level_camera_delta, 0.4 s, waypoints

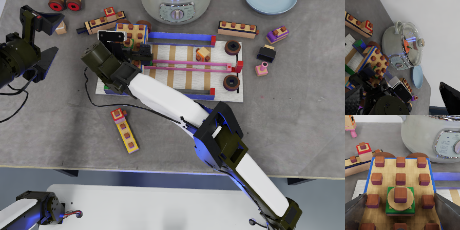R -137 675 476, 5 50 87, 100 1 -6, 77. L -252 485 368, 38 44 81, 44 -86 26, 88. Camera 795, -1 94 35, 100 1 0

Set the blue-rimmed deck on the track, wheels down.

R500522498498500500460 L500500500500500500501
